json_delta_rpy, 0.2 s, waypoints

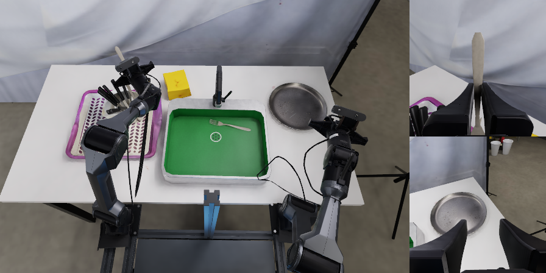R 240 -422 288, 77 -39 -50, -44 -90 1, 39. L 524 288 258, 83 53 -18, 55 -84 4, 10. Camera -170 3 974, 47 -1 -88, -2 -100 0

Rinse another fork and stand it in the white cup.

{"right": {"position": {"x": -0.1, "y": 0.1, "z": -0.1}, "rotation": {"roll": 0.4, "pitch": 0.0, "yaw": 0.2}}, "left": {"position": {"x": -3.2, "y": 9.7, "z": -2.4}, "rotation": {"roll": 0.7, "pitch": 0.6, "yaw": 2.0}, "grip": 0.00}}
